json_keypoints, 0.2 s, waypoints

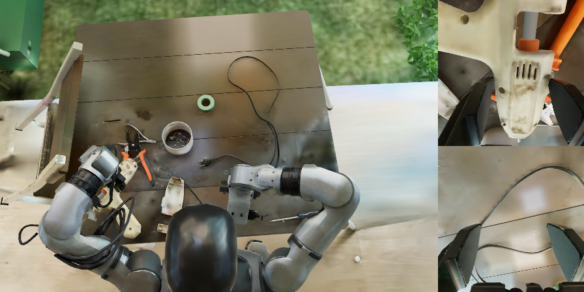R 200 -67 88, 0 1 -100, 22 98 1, 65. L 235 263 90, -5 9 -99, 65 76 3, 52. Camera 33 -22 976, 31 1 -95, -2 -100 -1
{"right": {"points": [199.9, -68.0, 208.2, 191.0, -108.6, 87.8, 209.5, -25.5, 88.6]}, "left": {"points": [240.8, 252.4, 209.0, 258.3, 289.9, 90.8, 211.4, 235.7, 88.4]}}

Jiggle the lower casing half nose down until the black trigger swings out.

{"right": {"points": [197.6, -104.0, 210.3, 186.7, -145.9, 90.5, 205.1, -61.8, 90.3]}, "left": {"points": [239.9, 252.9, 209.1, 244.3, 275.3, 90.3, 223.8, 251.6, 89.2]}}
